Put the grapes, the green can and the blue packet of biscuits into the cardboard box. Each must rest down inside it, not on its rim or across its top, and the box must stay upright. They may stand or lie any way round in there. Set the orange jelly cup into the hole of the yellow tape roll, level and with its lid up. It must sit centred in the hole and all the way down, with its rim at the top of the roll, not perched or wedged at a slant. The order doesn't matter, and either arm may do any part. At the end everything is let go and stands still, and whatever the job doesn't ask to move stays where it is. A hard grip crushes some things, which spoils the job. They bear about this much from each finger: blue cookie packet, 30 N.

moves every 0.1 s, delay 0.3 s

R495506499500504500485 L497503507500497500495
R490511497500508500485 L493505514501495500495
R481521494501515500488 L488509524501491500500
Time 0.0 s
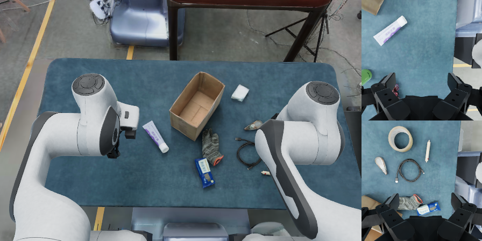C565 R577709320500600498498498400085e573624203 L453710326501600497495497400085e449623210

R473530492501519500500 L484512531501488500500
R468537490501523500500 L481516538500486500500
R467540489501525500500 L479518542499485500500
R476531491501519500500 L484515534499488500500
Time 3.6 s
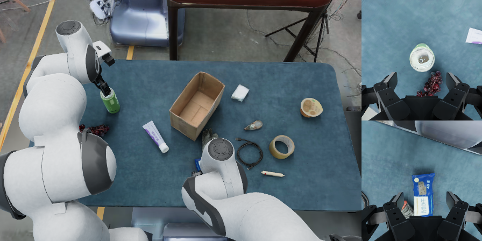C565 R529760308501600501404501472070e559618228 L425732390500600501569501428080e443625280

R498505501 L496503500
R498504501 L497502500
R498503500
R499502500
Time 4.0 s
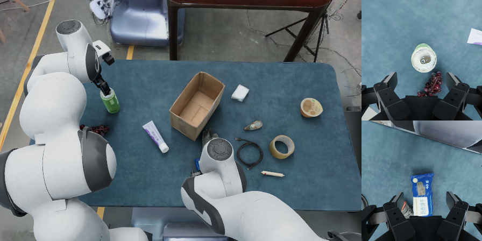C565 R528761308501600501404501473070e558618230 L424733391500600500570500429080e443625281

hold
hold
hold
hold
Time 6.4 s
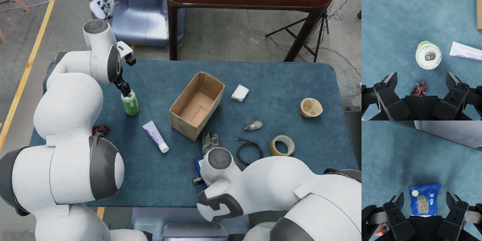C565 R530777306501600502404501471070e564619258 L444733389500600499570499429080e447624279

R502503497 L505497492
R502502497 L504497492
R502502498 L504497492
R502502498 L504497494
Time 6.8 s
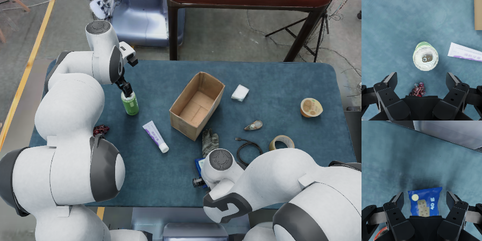C565 R531778306500600501404500472070e565619261 L445733389500600498571499429080e448624279

R502502498 L503498496
R500502498 L501499499
R500501498
L499502502
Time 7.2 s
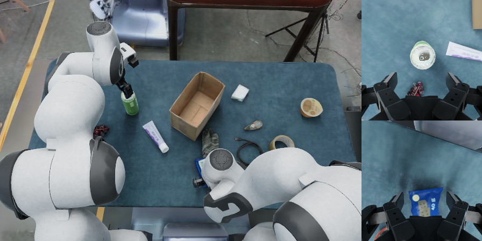C565 R531778305500600501404500471070e566620262 L446732386500600499570499429080e448623277

L499502502
L499501502
L499501502
L499501502
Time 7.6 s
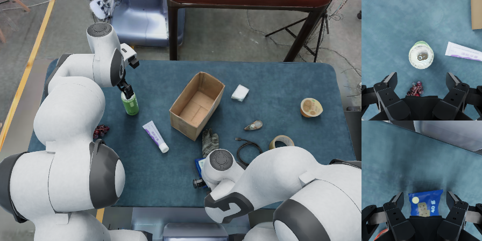C565 R531779305500600500404500471070e566620262 L446732386500600500570500429080e448623276

L499501502
L499501502
L499501502
L500501502
L500501502
L500501502
L500501502
L500501502
L500501502
L500500502
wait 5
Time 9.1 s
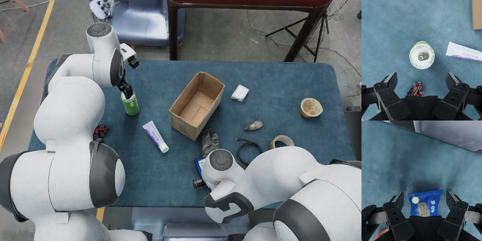C565 R531779305500600500404500471070e566620262 L446732387500600500570500429080e448623277

hold
R500499500500500500476
R500500500500500500476
R500500500500499500480
R501500499500499500490
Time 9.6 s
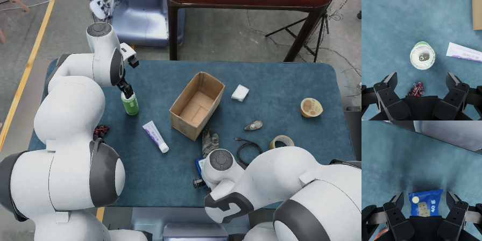C565 R531779305500600500404500472067e566620262 L446732387500600500570500429080e448623277

hold
hold
hold
R502501500
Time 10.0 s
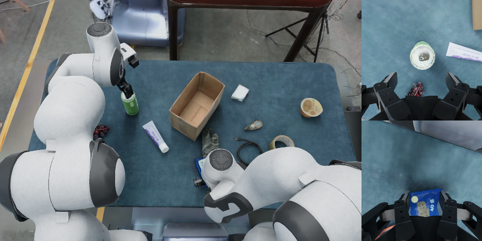C565 R531778305500600500404500472046e566620262 L446732387500600500570500429080e448623277

R502501500
R502501500
R502501500
hold
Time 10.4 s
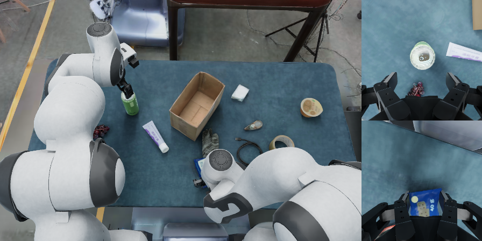C565 R531778305500600500404500471047e565619261 L446732387500600500570500429080e448623277

R502491500499498499500
R502482500498496499500
R502470501496490498500e471493427
R501458501495483496500e472494412
R498448505495477495500e477496408
R493441510495473496500
R494441514496473495500
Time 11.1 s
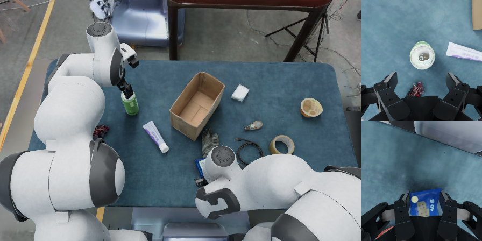C565 R533776304501600494406499467047e562619253 L446732387500600500570500429080e448623277

R497445515494475495500
R498449516493475494500
R499452518493475494500
R498454520493475493500
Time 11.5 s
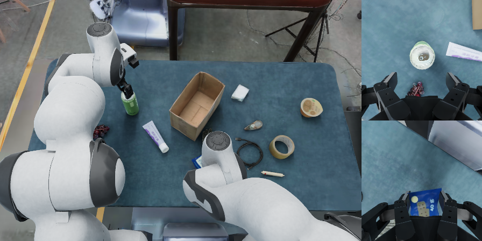C565 R533760307508599489418500443047e557618234 L446732387500600499570500429080e448623277

R498455522493475493500
R499457525493475492500
R500458528494475492500
R500460530494476491500
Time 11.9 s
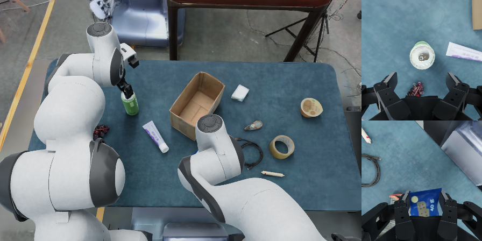C565 R535747312519597486436501423047e556619229 L446732387500600499570500429080e448623277

R499462532494476491500
R497465534494476491500
R496467536494476491500
R495469537495476490500
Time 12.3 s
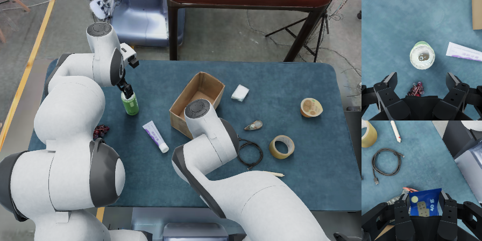C565 R537735320532594488458503409047e557618231 L446732387500600499570500429080e448623277

R494470538495476490500
R493471539496476490500
R493472540497476490500
R493474542498476490500
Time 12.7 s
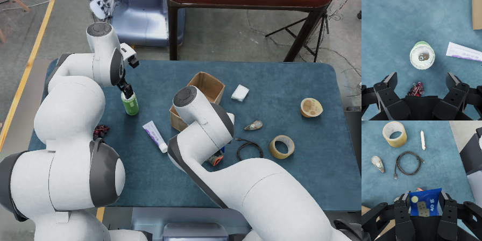C565 R539726330544590494482502402047e558618236 L446732387500600499570500429080e448623277

R493475543499476490500
R492477544500476490500
R491478544501476490500
R490481546502476490500
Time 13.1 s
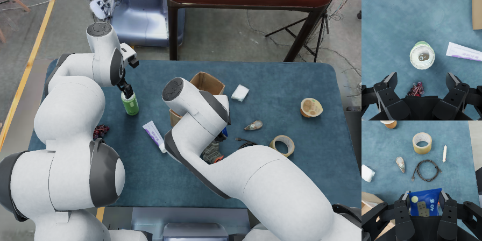C565 R540718342553584505508501400047e559617241 L446732387500600499570500429080e448623277

R488483547502475491500
R486486549503475492500
R485488551504474493500
R484491552505474493500
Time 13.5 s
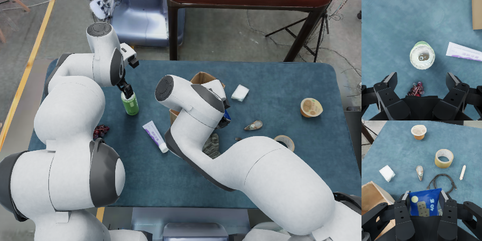C565 R542712354560577520532500405047e560618246 L446732387500600499570500429080e448623277

R483493552506474493500
R482496551506474494500
R481498551506474495500
R480500550507475496500
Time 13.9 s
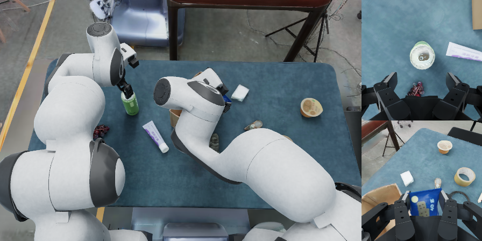C565 R541708368560570539555499416047e561618250 L446732387500600499570500429080e448623277

R480503548507475496500
R479506546507478497500
R478509544506480498500
R476512544504487501500 L501504501
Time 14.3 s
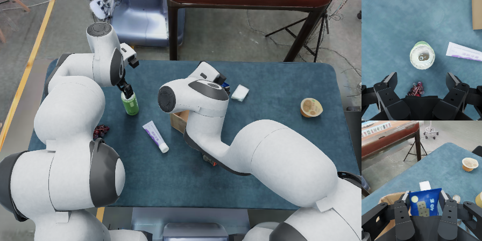C565 R539707382553562558574498433047e563618256 L446732387500600499570500429080e448623277

R474514545503492503500 L502508501
R474519540502496504500 L503512502
R476523534501498504500 L503516503
R480534523501500504500 L504522504
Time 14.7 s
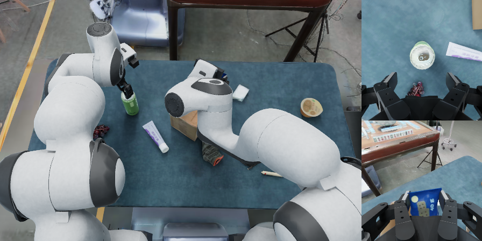C565 R537710393546557568584496446047e567620264 L446732387500600499570500429080e448623277

R482541515501501503500 L504528506
R484547511502501503500 L504530508
R485546509502501502500 L504531509
R486537509503501502500 L504526508
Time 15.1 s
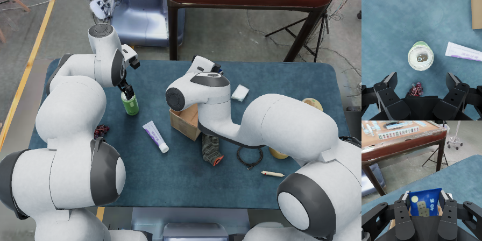C565 R535719400544558568585497447047e570625275 L447735386500600498570499428080e448624278

R487531510503501502500 L504525508
R487525511503500502500 L504523508
R488520511503500502500 L503521508
R488514510503501502500e492511515 L503518507
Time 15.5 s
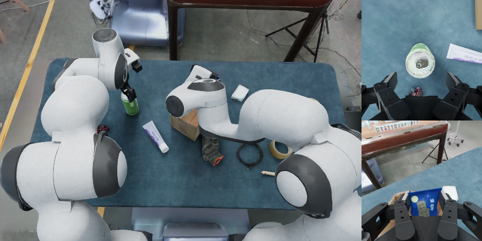C565 R535732400544559568585497447047e572629283 L448741387500600498569499428080e448625282

R488512509504501502500e491510513 L502517507
R487509509504501502500 L502516507502498500500
R486508508504500502500 L502516507502498500500
R487508508503500502500 L503516507502498500500
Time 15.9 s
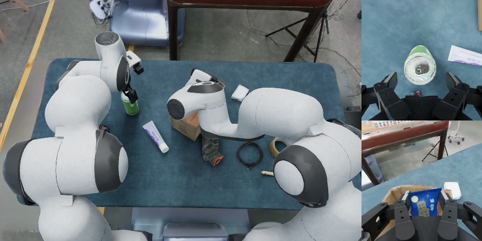C565 R536738401544559567585497447047e572632287 L448745388500600498569498428080e448626284

R488508509503500501500 L503516507502498500500
R488509509503500501500 L503516507502498500500
R488507509504501502500 L503514507502498500500
R487505508504501502500 L503512507502498500500
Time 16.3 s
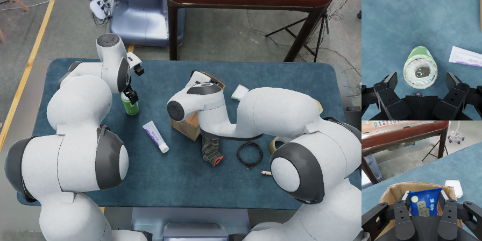C565 R536741401544559567585497447047e572633289 L449747388500600498569498428080e448627285

R487501507504501502500 L502510506502498500500
R487499507504500501500 L502508506502498500500
R488498507504500501500 L502507506502498500500
R488498507504501501500 L502507506502498500500
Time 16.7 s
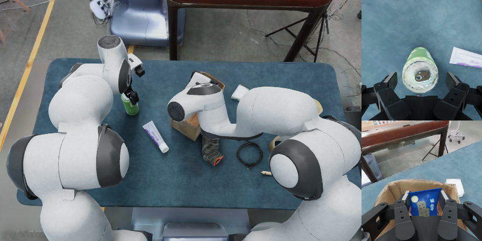C565 R536743402544560567585498447047e572634291 L449749389500600498569498427080e448628286

R489499505 L502507505502498500500
R492500504 L502506503
R496501502 L501503501
R501501502
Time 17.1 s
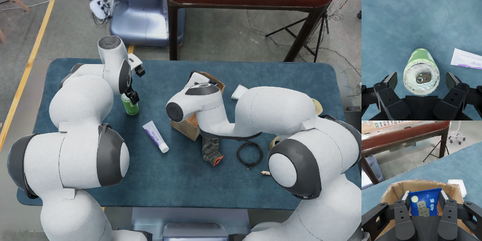C565 R533743403544558569585499447047e571635291 L449750390500600499569500428080e448628287

R503500501
R502499500 L500498499
L499498499
R500499498 L499498499
